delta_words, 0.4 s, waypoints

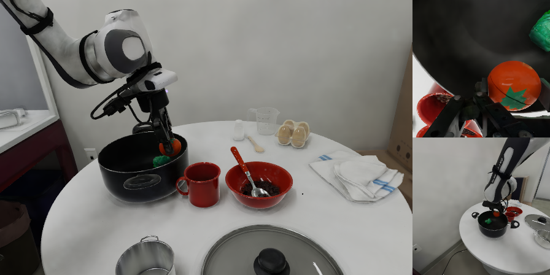R -117 319 651, 21 98 -2, -5 3 100, 56. Camera 429, -3 42 91, 100 6 0

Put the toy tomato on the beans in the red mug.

R right 35 up 50 near 49 tipnear 1 ccw 14 tipleft 8 close 40
